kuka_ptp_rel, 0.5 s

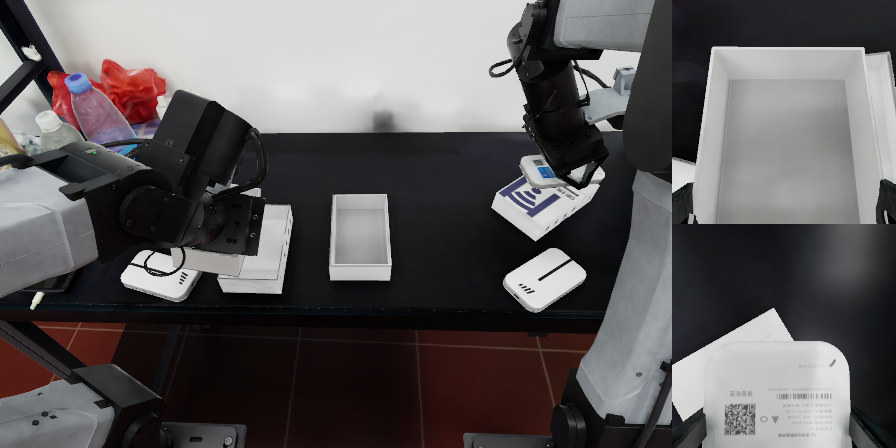R joints 0 115 90 -62 30 81, 388 -315 86, 4 -50 -87, -99 -13 2, 63. L joints -28 56 37 -38 -25 -16, 250 178 118, 62 14 -77, -2 -98 -19, 81. Camera -94 -8 519, 65 6 -76, 4 -100 -4

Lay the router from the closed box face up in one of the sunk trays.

R: PTP_REL {A1 0.07, A2 0.06, A3 0.04, A4 -0.04, A5 0.00, A6 0.09}
R: GRIP(56.7)
L: PTP_REL {A1 0.09, A2 0.58, A3 -0.13, A4 0.48, A5 0.02, A6 0.23}
L: GRIP(74.6)
